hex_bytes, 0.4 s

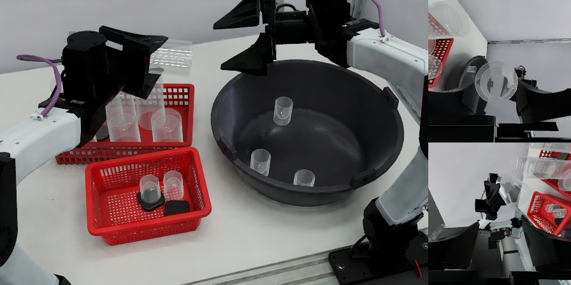R 18 559 774, -99 13 11, 14 99 9, 91. L -106 601 796, 34 16 93, 16 -98 11, 65. Camera 885, 0 72 69, 100 0 0

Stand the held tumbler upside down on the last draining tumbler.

718A5C67D4418847AA08B7FF7298749A185EB49BCB
